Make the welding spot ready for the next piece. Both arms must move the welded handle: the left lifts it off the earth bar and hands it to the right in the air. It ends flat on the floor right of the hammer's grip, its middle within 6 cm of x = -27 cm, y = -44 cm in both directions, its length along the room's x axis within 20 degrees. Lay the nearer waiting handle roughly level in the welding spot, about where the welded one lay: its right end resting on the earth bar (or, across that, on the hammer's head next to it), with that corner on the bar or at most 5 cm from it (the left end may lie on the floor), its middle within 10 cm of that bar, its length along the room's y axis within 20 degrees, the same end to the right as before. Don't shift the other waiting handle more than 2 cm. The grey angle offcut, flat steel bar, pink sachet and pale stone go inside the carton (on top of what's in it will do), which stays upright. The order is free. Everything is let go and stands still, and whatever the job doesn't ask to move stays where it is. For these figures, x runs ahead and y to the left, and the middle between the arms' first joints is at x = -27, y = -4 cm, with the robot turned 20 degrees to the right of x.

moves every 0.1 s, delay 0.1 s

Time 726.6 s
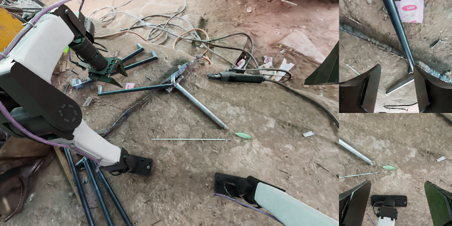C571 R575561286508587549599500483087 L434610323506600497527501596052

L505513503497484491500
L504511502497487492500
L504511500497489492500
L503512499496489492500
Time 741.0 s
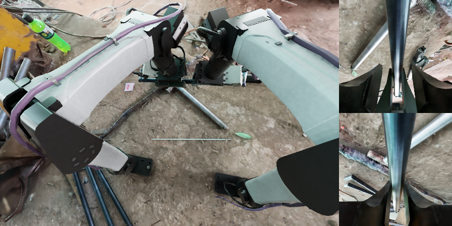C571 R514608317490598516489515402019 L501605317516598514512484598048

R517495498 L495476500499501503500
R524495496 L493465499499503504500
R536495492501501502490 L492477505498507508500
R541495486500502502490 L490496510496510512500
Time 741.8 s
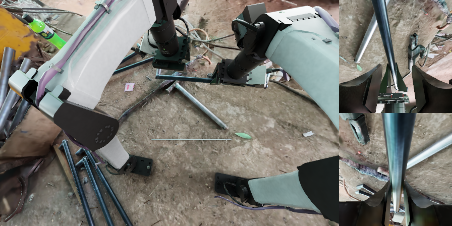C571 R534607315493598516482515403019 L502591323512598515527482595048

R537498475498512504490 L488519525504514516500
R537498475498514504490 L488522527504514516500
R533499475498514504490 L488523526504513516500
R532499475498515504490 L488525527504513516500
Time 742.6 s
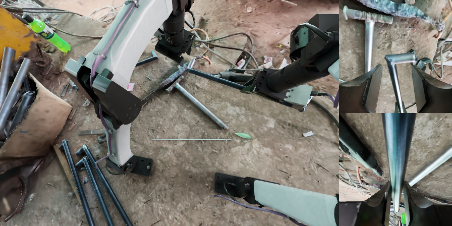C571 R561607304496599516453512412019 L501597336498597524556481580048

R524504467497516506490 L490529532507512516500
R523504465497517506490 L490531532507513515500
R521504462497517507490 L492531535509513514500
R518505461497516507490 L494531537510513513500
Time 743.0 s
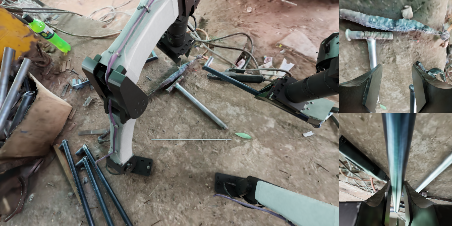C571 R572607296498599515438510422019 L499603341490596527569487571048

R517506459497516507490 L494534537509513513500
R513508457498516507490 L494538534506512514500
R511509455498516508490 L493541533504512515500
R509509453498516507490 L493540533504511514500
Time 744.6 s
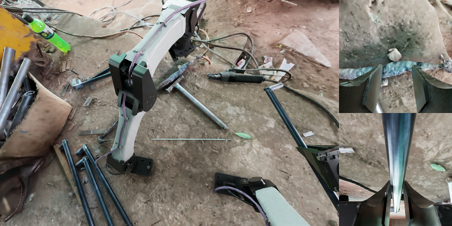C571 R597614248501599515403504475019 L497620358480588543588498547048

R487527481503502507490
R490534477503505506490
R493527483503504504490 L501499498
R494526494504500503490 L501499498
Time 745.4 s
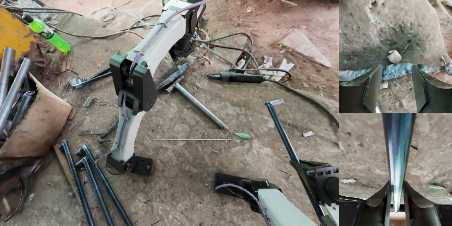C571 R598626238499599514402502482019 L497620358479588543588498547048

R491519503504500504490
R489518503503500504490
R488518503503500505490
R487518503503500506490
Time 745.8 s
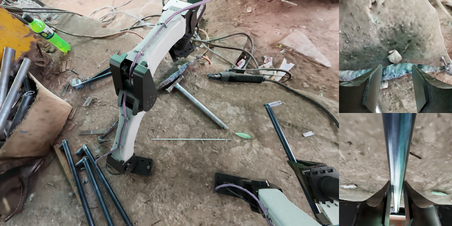C571 R599630238501599515402503482019 L497620358479588543588498547048

R487518503503500506490
R486515503503500505490
R485512503503500505490
R485510503503500506490
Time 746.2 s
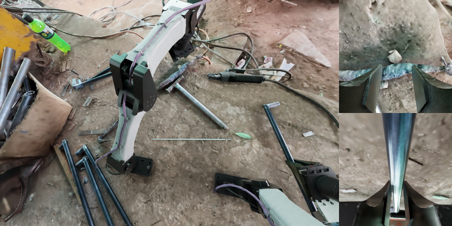C571 R599633238501599515402503482019 L497620358479588543588498547048

R485509503503500506490
R485508503503500506490
R486507502503500506490
R490504501502500504490
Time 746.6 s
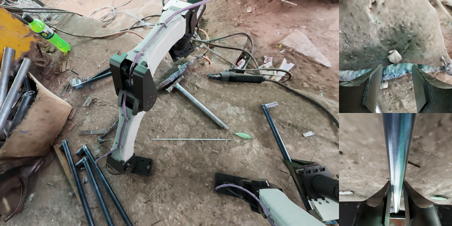C571 R597634238499599516402502482019 L497620358479588543588498547048

R494502500
R496501500
R496501500
R496501500
R496501500
R496501500
R497501500
R497501500
R497501500
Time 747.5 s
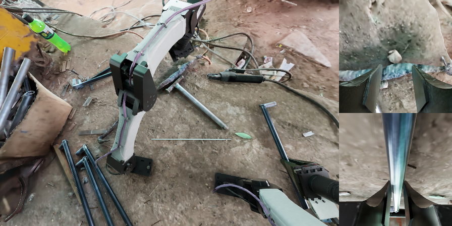C571 R596635238497598518402500482019 L497620358479588543588498547048

R497501500
R497501500
R498501499
R498501499
R498501499
R498501499
R498501499
R498501499
R498501499499500501529 L499501500499496496500
R498501499499500501529 L499503500498491492500
R499500499499500501524 L498505500496487487500
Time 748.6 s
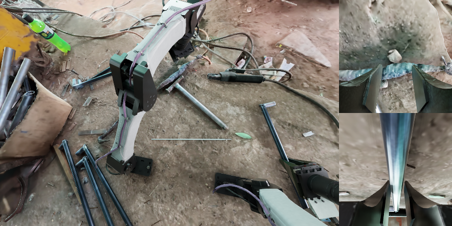C571 R595635238496598518402499482033 L497620358480588542588497548048

R504498499 L496506501494484485500
R506482499 L495507501494484485500
R507467499 L496509501494485486500
R508453499500500497500 L499515498494487487500
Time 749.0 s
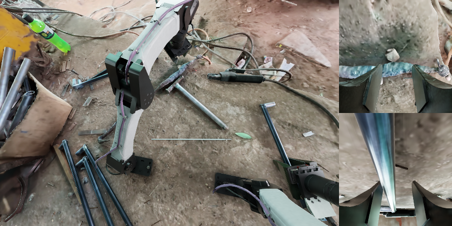C571 R593635238493598518402496482046 L496620359487592537580488559048

R508458500500500495500 L501515497495490490500
R503459499 L500519496494491492500
R499462499 L501515500496492492500
R502460499 L500515502496492492500
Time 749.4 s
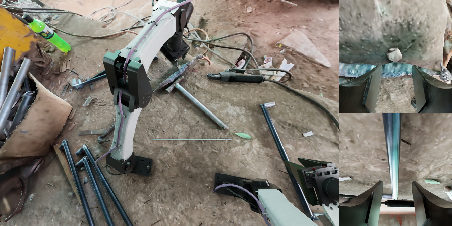C571 R595624238494598518402498482046 L496624357491595530573486566048

R502463499 L499518502496493493500
R501468499 L499518503496493495500
R500477499 L500518502497495496500
R502483499 L500521502496496498500
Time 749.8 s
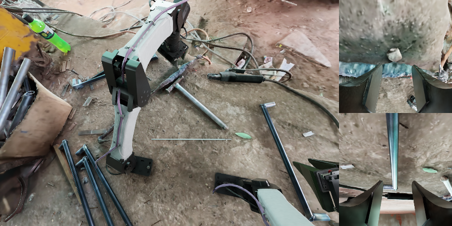C571 R595615238493598518402497482046 L495625357494596527569484571048

R503488499500500497500 L500524502496497499500
R505489500500500496500 L499526502495498500500
R507489500500500495500 L499524503496498500500
R508489500500500494500 L499520504497498500500
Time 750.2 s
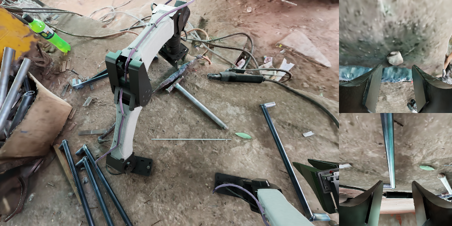C571 R594614238491598517402494482046 L496629357494597525568486572048

R507491500500500495500 L498518502496498500500
R504495500500500497500 L497517501496498500500
R502498499 L497516499496498500500
L495515497496498501500
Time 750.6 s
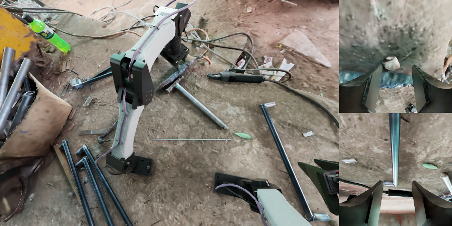C571 R595611239495598518402499482046 L497631359495597525568485572048

L496513497496498500500
L496513497496498501500
L496513497496498500500
L496513498496498500500
L496511498497498500500
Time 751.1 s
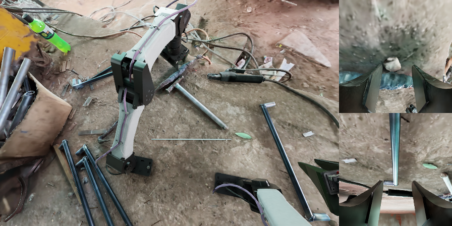C571 R596611239496598518402499482046 L496632358494597524568486572048

L497508498
L498505498
L498505498
L499505498
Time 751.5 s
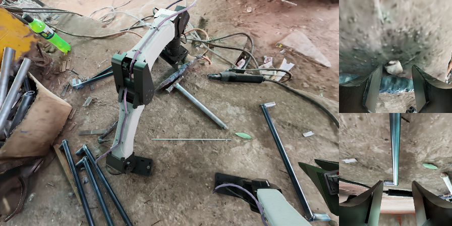C571 R596611238496598518402499482046 L496633358495597522567487573048

L499505498
L499505498
L499505498
L499505498
L498505498
L499505498
L499505498
L499505498499500501495
L499505498499500501495
L499504499499500501492
L500504500500500501492
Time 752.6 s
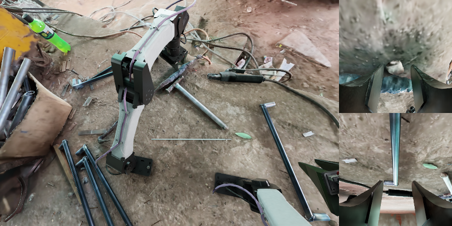C571 R596611238496598518402499482046 L495633358494598521566488574043

L500504500500500501492
L501503501500500501492
L501503501500500501492
L502503502501501500492
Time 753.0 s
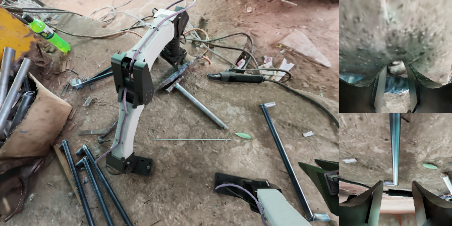C571 R596611238496598518402499482046 L495633357494598520566489574032

L502502503501501500492
L502502503501501500492
L502502502501501500492
L502502502501501500495
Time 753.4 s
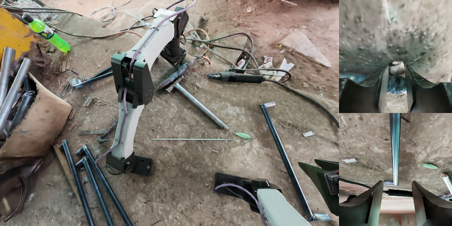C571 R596611238496598518402499482046 L495633357494598520566489574026

L502502502501501500495
L501502503501500500506
L501502503
L501502503
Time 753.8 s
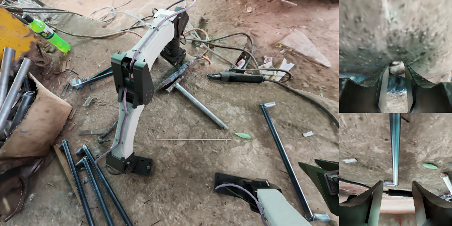C571 R596611238496598518402499482046 L495633357494598520566489574026

L501502502
L500502503
L500502503
L500502503
L501502502
L501502502
L501502503
L500502503
L500502503
L500502503
L499494504502500500500
L497486506504500499500
L495477506506500498500
L494467506508500497500
L491453505510500497500
L488439504512500497500
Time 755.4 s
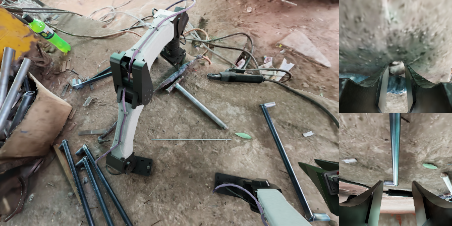C571 R596611238496598518402499482046 L495633357494598521566488574026

L471425499513499498500
L473426499512500498500
L479432502512500498500
L473431500513500500500
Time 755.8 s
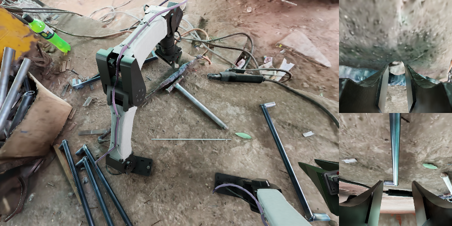C571 R596611238496598518402499482046 L489626356495597524565485575026

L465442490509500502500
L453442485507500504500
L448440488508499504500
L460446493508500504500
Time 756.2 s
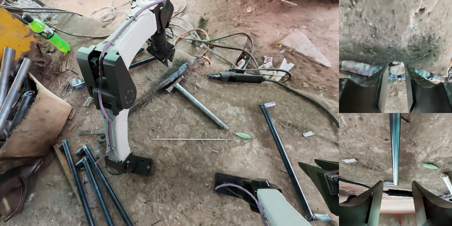C571 R596611238496598518402499482046 L481620354492597525564486575025

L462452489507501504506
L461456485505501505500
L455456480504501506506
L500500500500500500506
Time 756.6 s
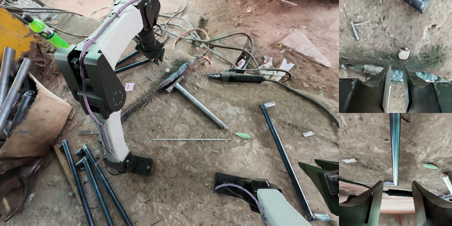C571 R596611238496598518402499482046 L470617352489596525564488576019

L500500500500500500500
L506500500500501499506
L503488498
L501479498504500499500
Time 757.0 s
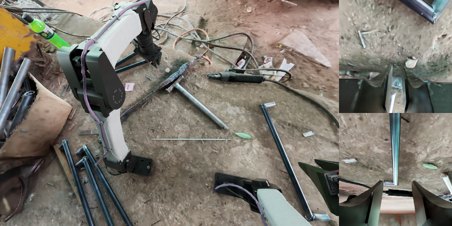C571 R596611238496598518402499482046 L467622352487597521564492577014

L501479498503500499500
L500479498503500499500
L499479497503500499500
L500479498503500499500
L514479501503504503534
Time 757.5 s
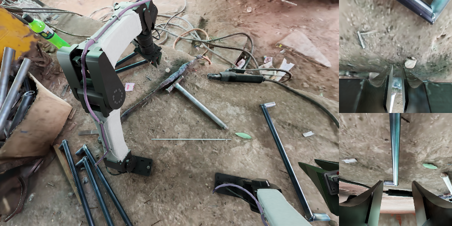C571 R596611238496598518402499482046 L468622352487597522564491577014

L527480504502509508534
L533490505501511511521
L530514501497511513500
L514535492491507514500
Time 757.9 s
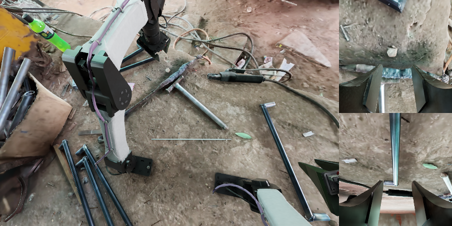C571 R596611238496598518402499482046 L478612357487594533570485570047

L499540491490504512500
L491531495493502509500
L490524497496501506500
L491525497496501506500
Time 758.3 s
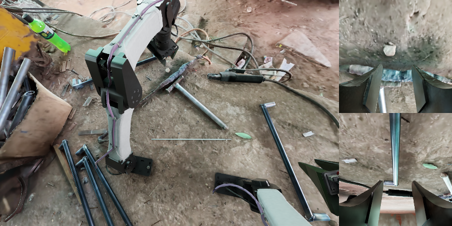C571 R596611238496598518402499482046 L482620355482594528573494568047

L492526497497501505500
L494521502499501504500
L495521502499501504500
L496517504500501503500
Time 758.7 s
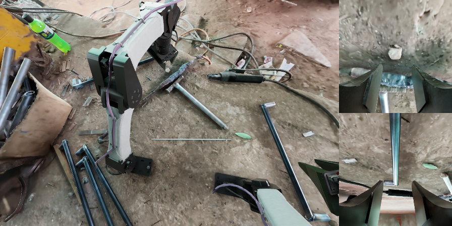C571 R596611238496598518402499482046 L481624354480595525573497568047

L495518502499501503500
L495517501499501504500
L495514501499501504500
L494512501499501504500
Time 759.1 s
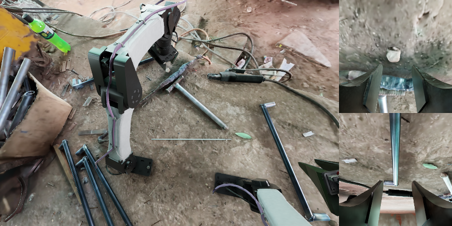C571 R596611238496598518402499482046 L481626354481595526573497568047

L494512500499501504500
L495512500498501504500
L495511499498501503500
L497509500
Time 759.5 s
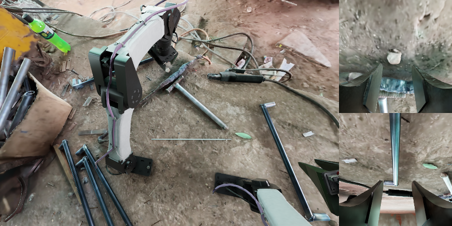C571 R596611238496598518402499482046 L480627354479594526574498568047

L498508500
L498506500
L499504500
hold
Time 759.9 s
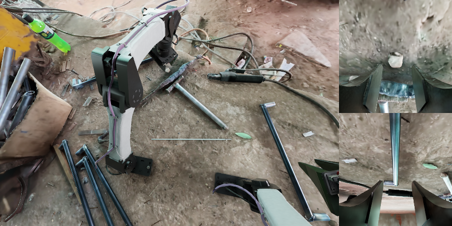C571 R596611238496598518402499482046 L480629354478594525574500567047

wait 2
L499503501
L499506501499501500500
L498509501
L497511500
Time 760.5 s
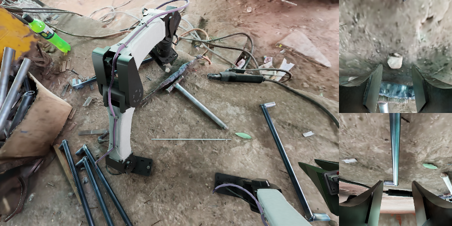C571 R596611238496598518402499482046 L480630355478594525575500567047

L497512500498501500500
L497512500
L498509500
L499507499
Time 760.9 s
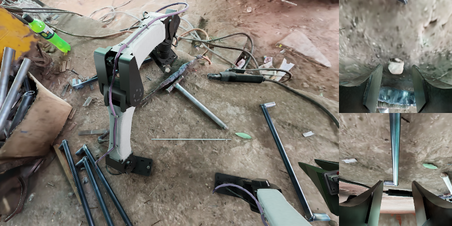C571 R596611238496598518402499482046 L479632355477594524575501566047

L500504499
L500503499
L500503498
L500503498
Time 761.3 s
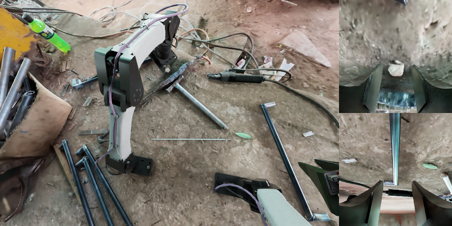C571 R596611238496598518402499482046 L479633355478594524575501566047

L500503498
L500503498
L500503498
L500503498
L500503498
L500503498
L500503498
L500503498
L500502498498500500495
L500503498498500500495
L500502498498500500492
L500502498498500500492
L500502498498500500492
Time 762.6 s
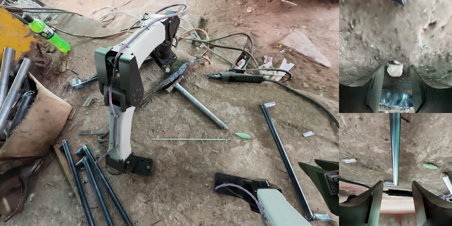C571 R596611238496598518402499482046 L479633355478594525575500566040

L499502498498500500492
L499502497498500500492
L498502497498500501492
L498502496498500501492
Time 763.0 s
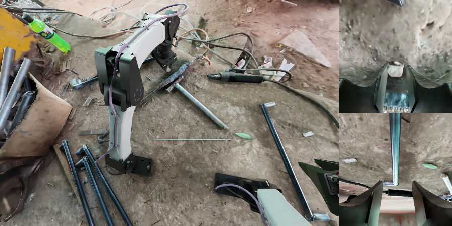C571 R596611238496598518402499482046 L480633356479594525575499566028

L498501496498500501492
L498501496498500501492
L498501496498500501495
L498501496498500501495
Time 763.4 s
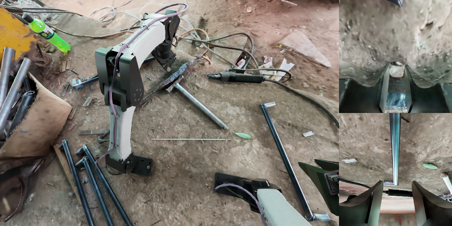C571 R596611238496598518402499482046 L480633356479595525575499566024

L498489497501500500506
L498477498504500499500
L499459499508500498500
L499440500512500496500
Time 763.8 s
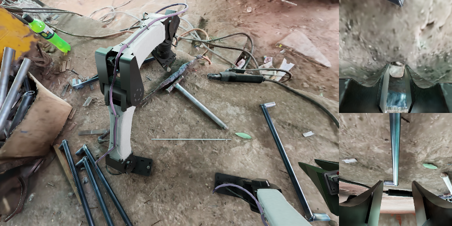C571 R596611238496598518402499482046 L479633356479595524575500566024

L494418501517500494500
L497421508519500493500
L494408511523500492500
L498427511520500493500
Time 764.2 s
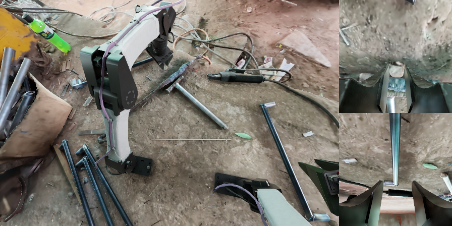C571 R596611238496598518402499482046 L476623353480594527575497566024

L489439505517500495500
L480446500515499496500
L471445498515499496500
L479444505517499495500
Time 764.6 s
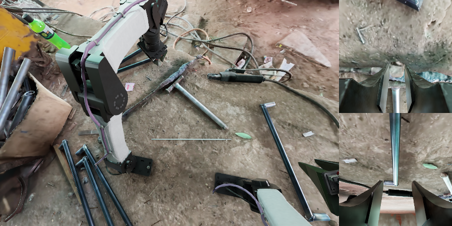C571 R596611238496598518402499482046 L470615351480593530574495567024

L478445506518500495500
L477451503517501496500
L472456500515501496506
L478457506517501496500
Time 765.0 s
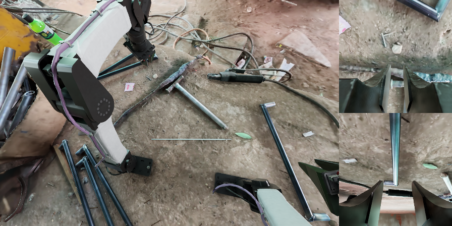C571 R596611238496598518402499482046 L458610346478593528572496569020

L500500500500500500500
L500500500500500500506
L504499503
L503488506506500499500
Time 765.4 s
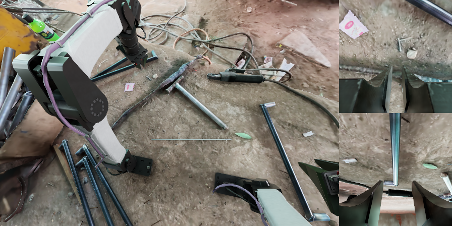C571 R596611238496598518402499482046 L452613343476594522571502571014

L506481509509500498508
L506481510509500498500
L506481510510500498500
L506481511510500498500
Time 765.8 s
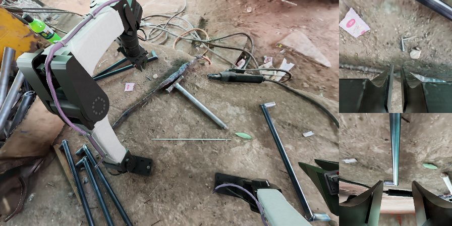C571 R596611238496598518402499482046 L452614342475595520571504571012

L506481511510500498500
L514492516512503499528
L523503520514505501528
L527511520513506502517
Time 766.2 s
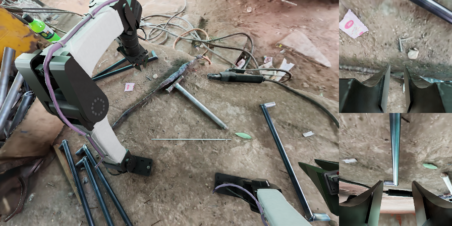C571 R596611238496598518402499482046 L453613344476594524571501570030

L527522520512506503500
L522525522512505503500
L516528522511504503500
L510519520509502503500
